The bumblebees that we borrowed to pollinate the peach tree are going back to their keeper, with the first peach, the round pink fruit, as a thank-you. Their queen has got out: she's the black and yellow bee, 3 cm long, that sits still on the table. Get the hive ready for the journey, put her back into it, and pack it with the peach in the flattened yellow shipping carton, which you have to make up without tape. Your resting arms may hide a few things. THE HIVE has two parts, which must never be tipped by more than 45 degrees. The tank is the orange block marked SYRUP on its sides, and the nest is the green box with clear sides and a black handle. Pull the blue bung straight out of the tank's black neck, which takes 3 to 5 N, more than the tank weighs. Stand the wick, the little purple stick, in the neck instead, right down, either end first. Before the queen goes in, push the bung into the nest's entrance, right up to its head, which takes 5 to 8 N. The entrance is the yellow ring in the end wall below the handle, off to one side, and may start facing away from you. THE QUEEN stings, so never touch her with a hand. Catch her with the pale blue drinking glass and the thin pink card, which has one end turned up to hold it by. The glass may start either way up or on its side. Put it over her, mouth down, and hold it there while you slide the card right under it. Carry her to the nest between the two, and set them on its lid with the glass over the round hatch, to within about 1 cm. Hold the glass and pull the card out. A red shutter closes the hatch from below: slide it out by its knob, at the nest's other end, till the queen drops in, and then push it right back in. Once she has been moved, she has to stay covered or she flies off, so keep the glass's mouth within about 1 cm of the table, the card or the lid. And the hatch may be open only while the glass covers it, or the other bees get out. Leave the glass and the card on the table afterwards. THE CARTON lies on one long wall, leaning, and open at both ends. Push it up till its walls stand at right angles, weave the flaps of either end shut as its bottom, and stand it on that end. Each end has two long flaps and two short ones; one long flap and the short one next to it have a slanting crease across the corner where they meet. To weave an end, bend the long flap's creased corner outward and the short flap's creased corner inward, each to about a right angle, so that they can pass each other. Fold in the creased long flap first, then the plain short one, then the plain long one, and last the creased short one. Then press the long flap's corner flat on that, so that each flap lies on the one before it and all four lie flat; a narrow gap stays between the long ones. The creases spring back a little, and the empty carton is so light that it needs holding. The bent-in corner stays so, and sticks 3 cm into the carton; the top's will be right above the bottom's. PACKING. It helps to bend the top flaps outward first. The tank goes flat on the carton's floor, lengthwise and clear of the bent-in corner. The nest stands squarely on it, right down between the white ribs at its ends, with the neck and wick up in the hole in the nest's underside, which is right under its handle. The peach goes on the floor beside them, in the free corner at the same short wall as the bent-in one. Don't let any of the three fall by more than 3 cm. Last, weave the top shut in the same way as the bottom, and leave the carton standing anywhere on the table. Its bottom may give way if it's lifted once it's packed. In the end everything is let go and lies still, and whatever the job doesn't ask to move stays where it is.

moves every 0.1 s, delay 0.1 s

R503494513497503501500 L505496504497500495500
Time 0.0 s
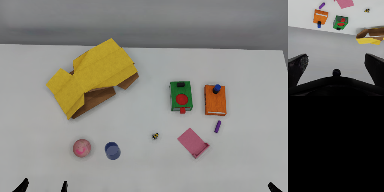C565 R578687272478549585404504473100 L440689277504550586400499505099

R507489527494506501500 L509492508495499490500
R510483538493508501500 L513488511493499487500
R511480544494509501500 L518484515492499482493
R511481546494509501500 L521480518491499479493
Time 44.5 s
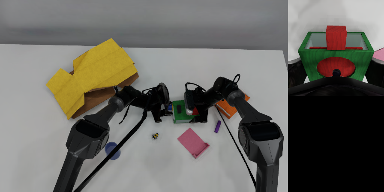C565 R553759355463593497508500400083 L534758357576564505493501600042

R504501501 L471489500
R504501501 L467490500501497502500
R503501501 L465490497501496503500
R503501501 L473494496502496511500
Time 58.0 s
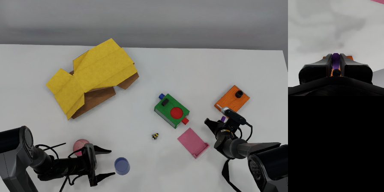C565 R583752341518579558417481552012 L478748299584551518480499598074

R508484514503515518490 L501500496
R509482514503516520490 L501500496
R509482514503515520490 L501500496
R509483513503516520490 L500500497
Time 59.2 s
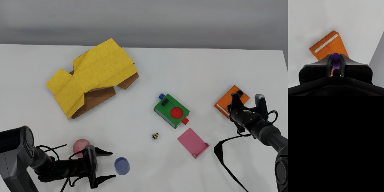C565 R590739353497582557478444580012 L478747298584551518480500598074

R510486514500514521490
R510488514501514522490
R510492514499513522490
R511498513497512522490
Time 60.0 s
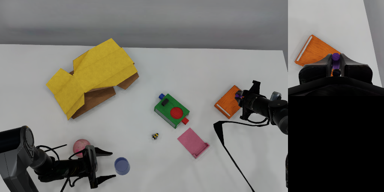C565 R597734363477578558530449581012 L478747298584551518480500598074

R511506512492510523490
R510505512492510523490
R510505512492510523490
R510506512492509523490
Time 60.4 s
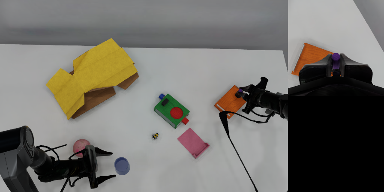C565 R600735368464575556551465579012 L478748298584551518480500598074

R511506512491509524490
R510505511491508523490
R507503507493506517490
R505503505494504515490
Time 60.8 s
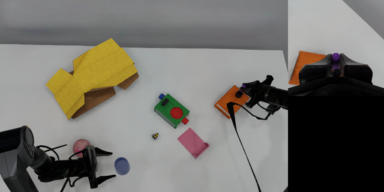C565 R603736373453569555564484575012 L478748298584551518480500598074

R504504505494503513490
R504504505494503512490
R503506502495503509490
R502509499497502506490
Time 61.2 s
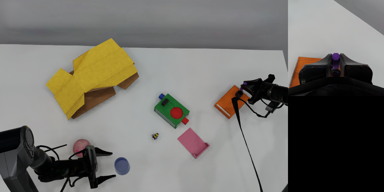C565 R605737375446565553568496574012 L478748298584551518480500598074

R502511498498501504490
R502510499498501503490
R502507499
R501503499
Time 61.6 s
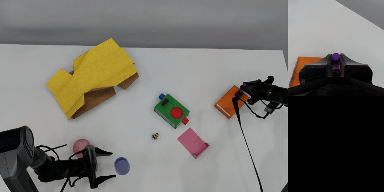C565 R605740375445565553569499573012 L478748298584551518480500598074

R501501498
R501501498
R501501498
R501501498
R501501499
hold
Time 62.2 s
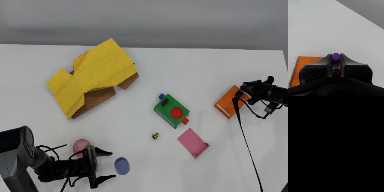C565 R605740375445565552569500573012 L478748298584551518480500598074

hold
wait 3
R501502499
R501505497
R500507496
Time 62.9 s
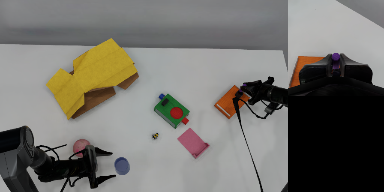C565 R605740375444564552569501572012 L478748298584551518480500598074

R500506496
R500506496
R500504497
R500504498
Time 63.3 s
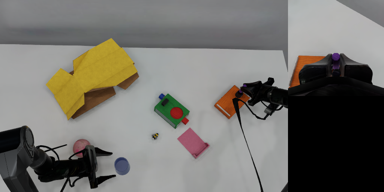C565 R605741375444564553569501572012 L478748298584551518480500598074

R500503498
R500503498
R500503498
R500502499
hold
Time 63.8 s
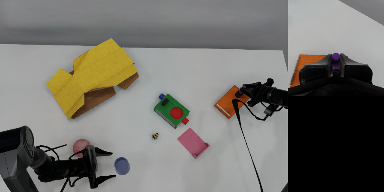C565 R605742374444564552569501573012 L478748298584551518480500598074

hold
hold
hold
hold
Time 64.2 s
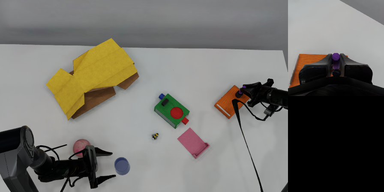C565 R605742374444564552569501573012 L478748298584551518480500598074

hold
R499500499
R499500498
R499501499
R499501500
R500501500
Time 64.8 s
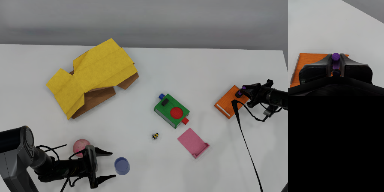C565 R605743373444565552569501572012 L478748298584551518480500598074

R500502500
R500502500
R500503500
R500505501
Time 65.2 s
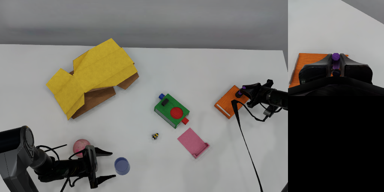C565 R605743373444564552569501573012 L478748298584551518480500598074

R500507501
R500507501
R500504501
R500502501
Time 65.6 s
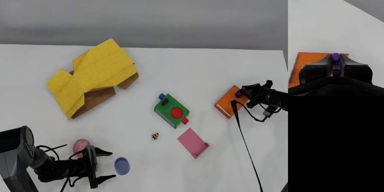C565 R605744373444564552569501572012 L478748298584551518480500598074

hold
hold
hold
hold
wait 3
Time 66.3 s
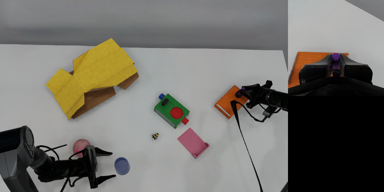C565 R605745373444565552569501572012 L478748298584551518480500598074

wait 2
R499504500 L509505502
R500508500 L519510504
R500512500 L525514505
R500513501 L526515507
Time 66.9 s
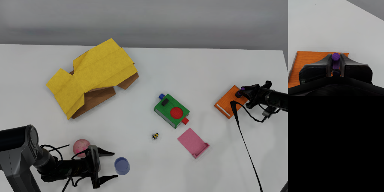C565 R605746374444564552569501573012 L481749298584552517480501598074

R500509500 L520510508
R500505500 L515506507
R501501500500500500518 L509503505
R501501500500500500518 L506501503
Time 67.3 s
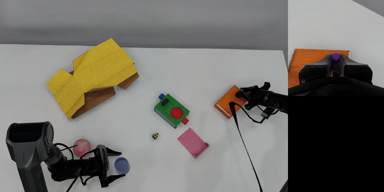C565 R605749374444564552569501573015 L487753299583553517479501598074

R500501500500500500514 L504500503
L503499503
L504499502
L504499502
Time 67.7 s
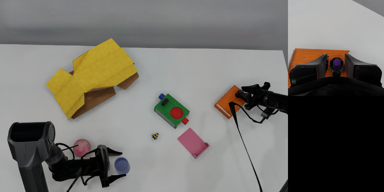C565 R605749374444564552569501573029 L487753299583552517479501598074

L503500502
L501500502
R499491499500499498500 L501500500500500499460
R499482498500498497500 L500500500500500499460
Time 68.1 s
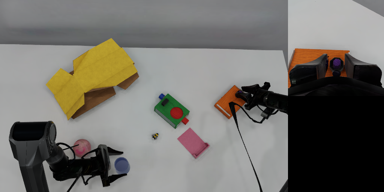C565 R605749374444564552568501573029 L488753300584551517480500598061

R496483494501495491500 L500500500500500500460
R494487490502493487500 L500500500500500500460
R491494487502489482500 L500500500500500500460
R490500485503487479500 L500500500500500500460
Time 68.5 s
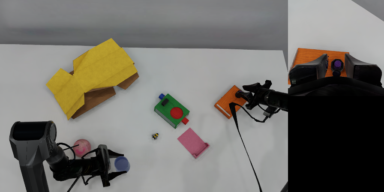C565 R604745372447568551565494576029 L488753300584551517480500598055

R490501484503486478500
R491500484504485478500
R491499485504484479500
R492499485504483479500
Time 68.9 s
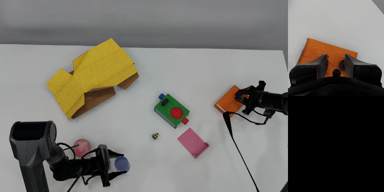C565 R600746367457578545548478585029 L488753300584551517480500598055

R492500485504483479500
R492500485505483479500
R492500485505483479500
R493499486505482479500
